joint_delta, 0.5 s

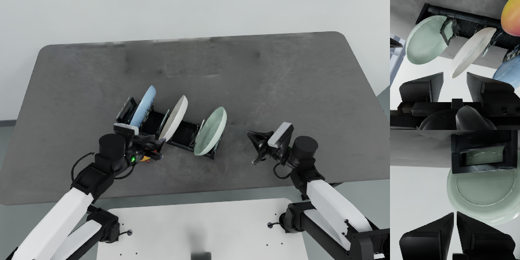R joints 4 55 12 25 -38 -9, 271 -174 140, 70 68 -23, -69 72 4, 4. L joints -29 46 34 -17 12 -16, 246 131 184, 65 -59 -48, 48 81 -35, 40. Camera -87 28 859, 47 -2 -88, -4 -100 0

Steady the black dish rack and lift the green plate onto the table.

R577720647432410344499 L432736730356604576499
